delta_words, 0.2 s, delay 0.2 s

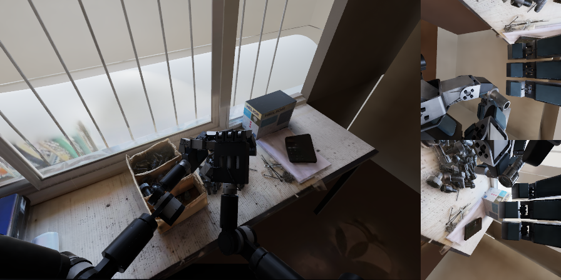R 82 539 483, 40 74 54, -60 66 -45, 12, tips -111 -70 127, -103 -103 121, -64 -102 118, -43 -121 112. L 62 535 505, 85 -24 -48, 51 64 58, 32, tips -113 68 129, -101 104 130, -79 124 128, -55 142 121. Base. Camera 779, 0 70 71, 100 0 0

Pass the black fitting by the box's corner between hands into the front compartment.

R right 1 down 1 tipaway 0 close 1t500500500i500500500m499499500r500499500 L right 3 up 1 near 2 tipaway 0 close 32t499508493i503493485m524465475r521466476 B500500500
